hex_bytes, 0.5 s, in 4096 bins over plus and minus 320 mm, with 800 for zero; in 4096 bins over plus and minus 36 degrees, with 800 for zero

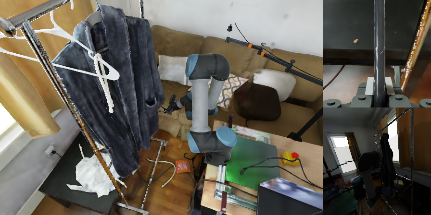R 34 1076 947, -66 74 16, 25 0 97, 7. Camera 1780, 0 74 68, 100 0 0

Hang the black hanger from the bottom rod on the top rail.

8A38A290B8D97FC72EFFF
